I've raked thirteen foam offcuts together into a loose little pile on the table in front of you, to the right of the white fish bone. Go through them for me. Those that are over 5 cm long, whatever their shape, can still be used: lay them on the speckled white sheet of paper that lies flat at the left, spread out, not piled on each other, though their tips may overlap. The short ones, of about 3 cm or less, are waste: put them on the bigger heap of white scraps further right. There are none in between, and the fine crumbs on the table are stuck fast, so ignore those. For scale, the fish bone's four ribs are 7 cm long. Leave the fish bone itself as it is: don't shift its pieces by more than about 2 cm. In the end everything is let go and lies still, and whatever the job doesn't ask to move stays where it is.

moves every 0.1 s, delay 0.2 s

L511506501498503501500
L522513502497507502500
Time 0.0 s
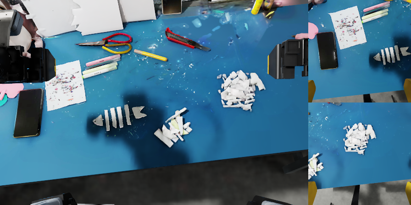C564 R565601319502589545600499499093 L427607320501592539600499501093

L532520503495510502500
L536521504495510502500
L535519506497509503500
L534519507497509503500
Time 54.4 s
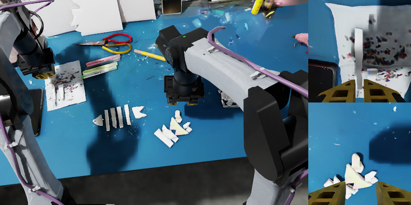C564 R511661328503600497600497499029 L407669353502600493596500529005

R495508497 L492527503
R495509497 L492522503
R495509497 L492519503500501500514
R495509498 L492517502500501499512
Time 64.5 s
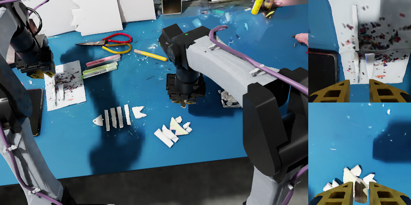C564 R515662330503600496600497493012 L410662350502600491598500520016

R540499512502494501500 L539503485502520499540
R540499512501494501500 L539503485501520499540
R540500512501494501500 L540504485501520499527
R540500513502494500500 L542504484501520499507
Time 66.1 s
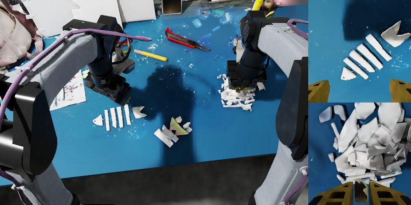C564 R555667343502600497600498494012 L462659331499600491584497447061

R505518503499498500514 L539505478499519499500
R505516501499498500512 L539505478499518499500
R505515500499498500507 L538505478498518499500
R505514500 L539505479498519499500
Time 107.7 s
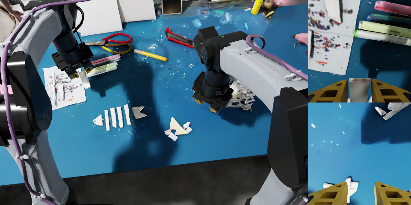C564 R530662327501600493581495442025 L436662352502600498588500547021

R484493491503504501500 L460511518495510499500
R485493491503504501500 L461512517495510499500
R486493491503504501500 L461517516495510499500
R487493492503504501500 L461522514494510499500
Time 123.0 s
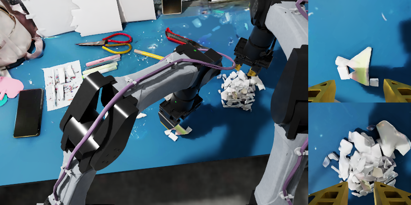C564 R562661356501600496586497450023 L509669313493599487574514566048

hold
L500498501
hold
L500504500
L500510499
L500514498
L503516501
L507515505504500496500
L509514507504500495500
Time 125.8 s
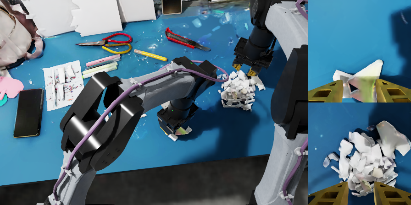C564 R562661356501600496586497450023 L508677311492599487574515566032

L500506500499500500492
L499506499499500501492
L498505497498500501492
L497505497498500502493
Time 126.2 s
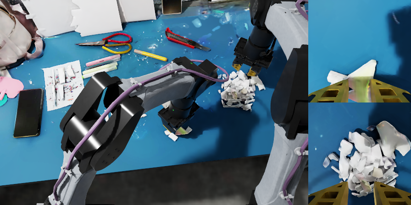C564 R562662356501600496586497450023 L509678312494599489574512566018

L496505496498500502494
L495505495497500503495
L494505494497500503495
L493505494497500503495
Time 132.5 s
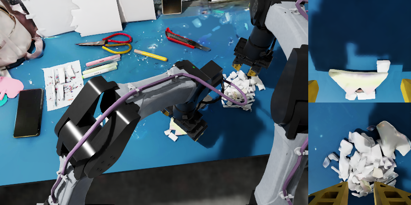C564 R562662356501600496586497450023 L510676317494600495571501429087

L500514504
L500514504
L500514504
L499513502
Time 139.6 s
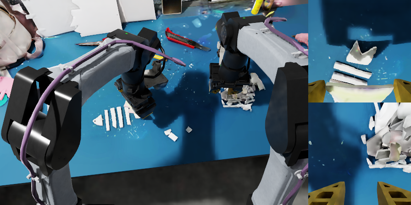C564 R542664337503600493600497495030 L476666331492599492558498418070

R475489478504479501500 L460492518504512497500
R474489479504479501500 L460492518504512498500
R474490478504479501500 L460492518504512498500
R474490478504479501500 L461492519504512498500
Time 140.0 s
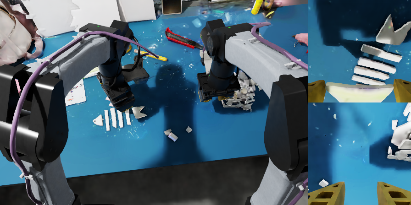C564 R533663330504600494599497516030 L463666336493599492552497415070

R475491477504479501500 L461492521504512498500
R476491477504479501500 L461492523504512498500
R476491477503479501500 L460495522503512499500
R476491477503479501500 L460501519500512499500
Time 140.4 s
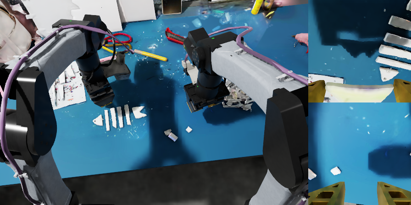C564 R525662323505600495593497536030 L449665342494600495545498411070

R476492478503480501500 L460509516499512499500
R478493477503480501500 L461513515498512499500
R481493479503482501500 L468520511498512499500
R483494481503484502500 L474525511499511499500
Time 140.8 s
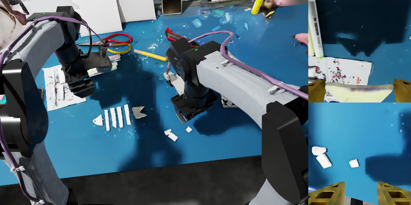C564 R518662317505600496586498552030 L438664349494600498539501408070

R485495483503486502500 L486528508500510499500
R486496485503487502500 L493529507501508499500
R488496486503488502500 L497526505501506499500
R489496488503489502500 L498525502500504499500
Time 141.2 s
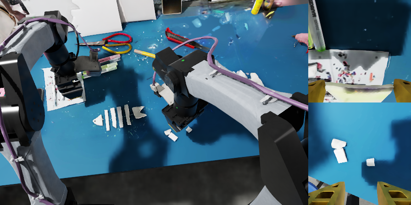C564 R512662310506600497575498566030 L429671351494600496531498405070

R491497489503490502500 L499520501
R492497490503491502500 L499515500
R494498491503492502500 L499511499500501499514
R495498492503493502500 L499509498499500499512
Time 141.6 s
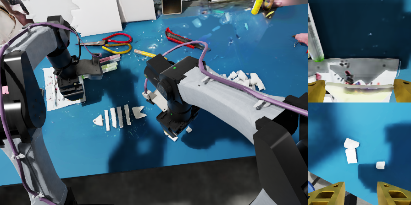C564 R509663308506600497569498572030 L429675352494600497527499404070

R496499494503493502500 L499508498499500499507
R497499494503494502500 L499506498
R497500495503494502500 L499496497
R498501495502495501500 L499485497
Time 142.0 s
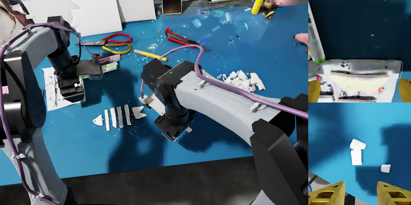C564 R507664306506600498565498576030 L429676353494600498527500404082

R498501496502496501500 L499471497
R499501496502497501500 L500460496
R500502496502497501500 L500461497
R500502495502497501500 L500461492
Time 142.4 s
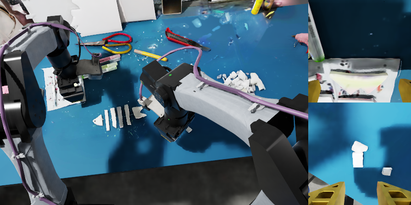C564 R507665306505600499563498578030 L428674353494600497527499404082

R500502496502497501500 L500461490
R500501496501497501500 L500459490
R500501496 L500458492
R500501496 L500463493
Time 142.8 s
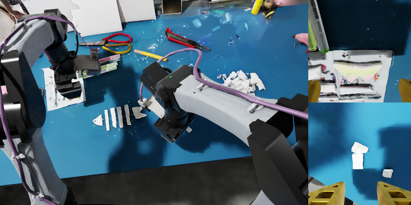C564 R507666306505600499563498578030 L428670352494600495527497404082

R500501495 L500466493
R501500495 L500469493
R501500495 L500468493
R501500495 L500467493
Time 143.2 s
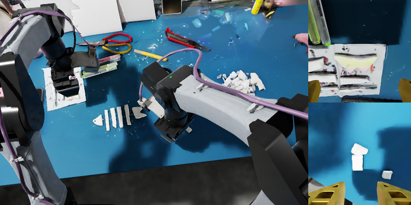C564 R506666306504600500562498578030 L428665352494600495527497404082

R501500495 L500466493
R500499495 L499468494
R499497497 L499472495
R498496499 L499475496
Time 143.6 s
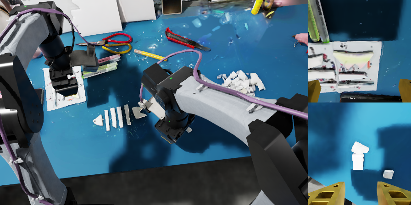C564 R507667305505600499561498579030 L429662351494600494527496404082

R499496501 L500477496
R499497501 L500477496
L500477497
L500479498
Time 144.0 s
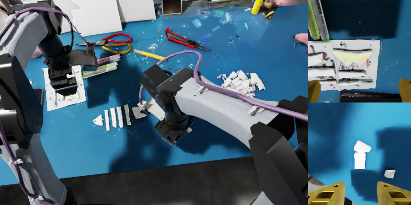C564 R507667305504600500561498580030 L428661350494600494527496404082

L500486498
L501496498
L501502498
L502504499
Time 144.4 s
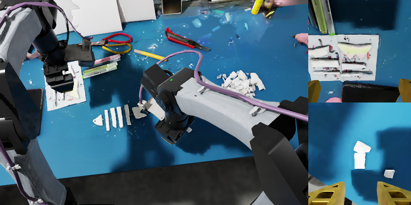C564 R507667305504600500561498580030 L428654350494600498527500404082

L501504500
L501504501
L501504501
L501504501
L501504501
L501504500
L501503500
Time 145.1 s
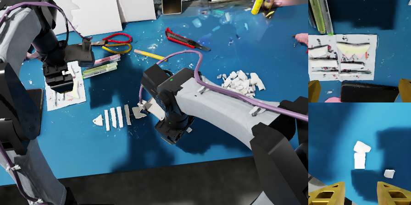C564 R507667305504600500561498580030 L428654349494600497527499404082

L500503501
R500507500 L500503500
R499513500 L500503500
R498517500 L500503500
R497519501 L500503500
R497521502 L500503500
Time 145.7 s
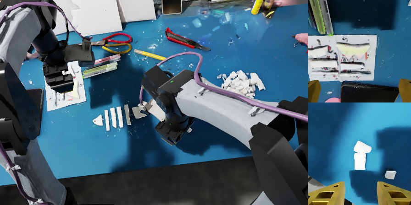C564 R507668304504600500560498580030 L428654349494600497527499404082

R498522502 L500503500
R499523501 L500503500
R500522500 L500503500
R500520500 L500503501
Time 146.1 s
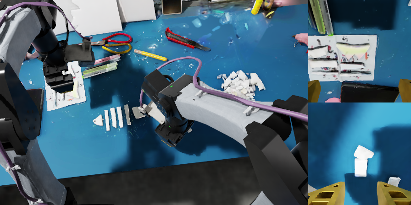C564 R507672304503600501560497580030 L428654349494600497527499404082

R500518500 L500502501
R500517500 L500502502
R500516500
R500514499
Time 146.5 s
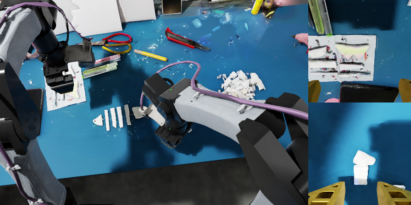C564 R506675304503600501560497580030 L428655349494600497527498404082

R501512499498501498500
R501510498498501498500
R502510498498501498500
R502510498498501497495
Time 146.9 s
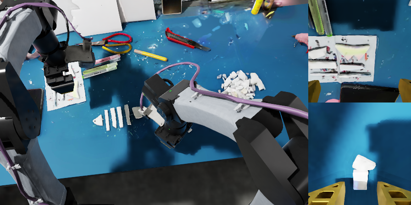C564 R506676305502600502560497580030 L428655349494600497527498404082

R502509498498501498495
R502505499499501498492
R501502500500501499492
R501501500500501499492
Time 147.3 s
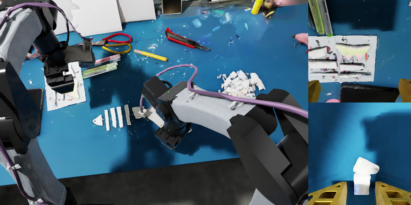C564 R506678304504600500560497580025 L428655349494600497527498404082

R501501500500501499492
R501501500500501499492
R501501500499501500493
R501501500499500500494
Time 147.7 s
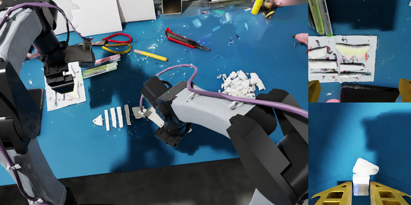C564 R506678304504600500560497580015 L428655349494600497527498404082

R500501500499500500495
R501501500500500500506
R501494500
R501486500
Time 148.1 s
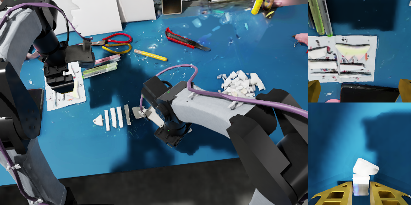C564 R506678304504600500561497580014 L428655349494600497527498404082

R500473501
R500459501
R500448501
R500442500
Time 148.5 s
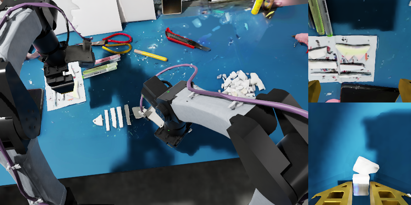C564 R506677304505600500560498580014 L428655349494600497527498404082

R503453498
R504467496
R506478494
R505482495
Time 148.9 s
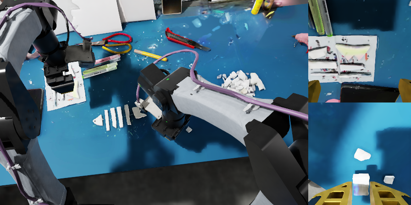C564 R505667306504600501561497580014 L428655349494600497527498404082

R503482498
R502482499
R500483500
R499487501
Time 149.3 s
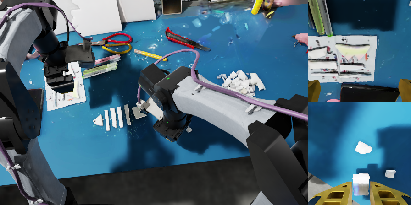C564 R506666304505600499560498580014 L428655349494600497527498404082

R499493501
hold
hold
hold
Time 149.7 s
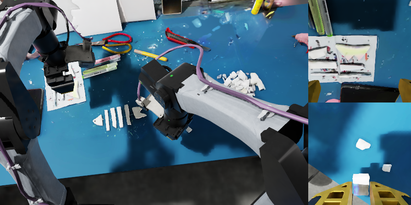C564 R506662304504600501561497580014 L428655349494600497527498404082

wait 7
R510501507500503500500
R521501513500505500500
R531501519500507500500
R536501521500507500500
R536501520500506500500
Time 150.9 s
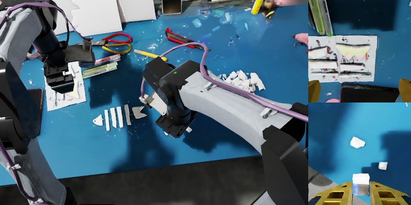C564 R509662307504600500564497577014 L428655350494600497527499404082

R536501519500505500500
R536501519500504500500
R536501519500504500500
R535501520500504500500
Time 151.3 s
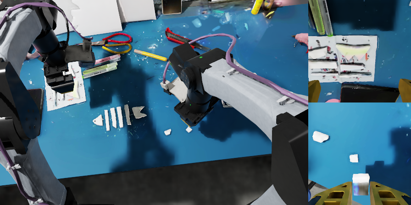C564 R521662314504600500573497568014 L428655350494600497527499404082

R535502521499504500500
R535504521498504499500
R535507519497504499500
R536508516496504499500
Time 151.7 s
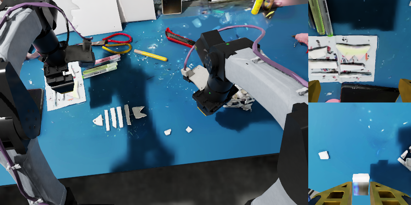C564 R532660322503600502579496561014 L428655350494600497527499404082

R536507515496505499500
R537507516496505499500
R536508516496505499500
R536511515496505500500
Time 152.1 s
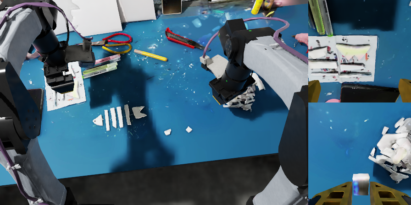C564 R544660330503600502585496553014 L428655350494600497527499404082

R535514514496505500500
R531520511496504500500
R526524509496504500500
R517528506496502500500
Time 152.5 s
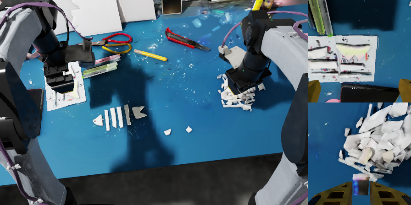C564 R555661337504600502589496545014 L428655350494600497527499404082

R511529506
R506526507
R504524506
R503520503
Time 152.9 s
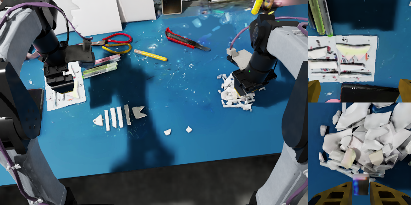C564 R560667338503600497591498541014 L428655350494600497527499404082

R503519500
R503517497498499500514
R503517495498499500512
R503516494497499500507
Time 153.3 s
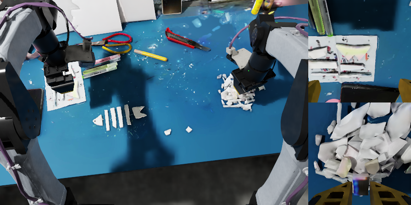C564 R561668340504600500591497541016 L428655350494600497527499404082

R503514494
R502505497
R502496497
R502486498
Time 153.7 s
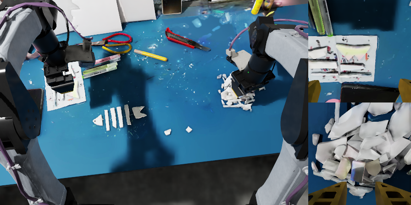C564 R561670340504600499591497541026 L428655350494600497527499404082

R502476498
R502470498
R502468496
R501475492
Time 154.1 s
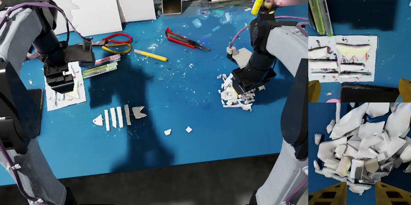C564 R561667341504600499591497541026 L428655350494600497527499404082

R501481492
R501486492
R502487495
R491486490501496500500
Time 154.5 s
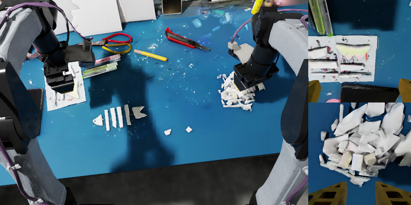C564 R561664341503600497591498541026 L428655350494600497527499404082

R481486484502493500500
R470488477501491500505
R463494472500489500505
R461499473499489500500
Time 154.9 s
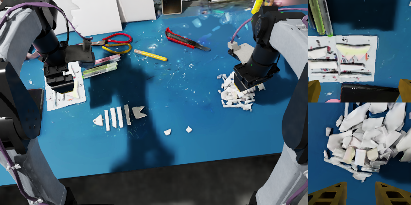C564 R559661338504600498590497543027 L428655350494600497527499404082

R463501474500491500500
R464500476501492500500
R464498478502493500500
R464498480503493500500
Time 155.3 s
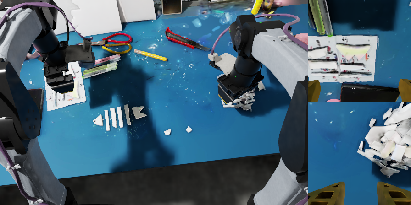C564 R547660329504600496584499555030 L428655350494600497527499404082

R464499481503494500500
R465501480503494501500
R465501480503495501500
R469502482503496501500
